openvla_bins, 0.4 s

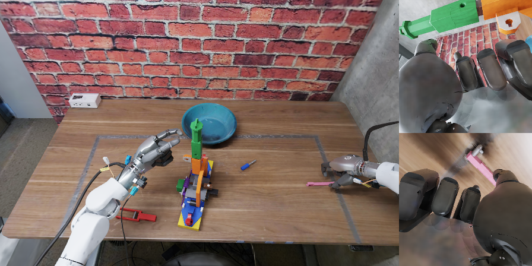R 511 186 968, -11 66 74, 5 75 -66, 34, tips -21 -135 248, -18 -178 249, -3 -137 150, 18 -140 143, 34 -151 127. L -65 18 759, 93 -26 -27, 15 -42 90, 37, tips -47 142 238, -46 188 238, -19 146 142, 0 150 131, 19 159 122. Camera 890, 0 -66 -75

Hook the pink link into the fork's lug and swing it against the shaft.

131 136 138 130 129 129 88 128 128 128 128 128 128 128 128 128 128 128 128 128 128 128 128 128 128 128 128 128 108 128 128 128 128 128 128 128 128 128 128 128 128 128 128 128
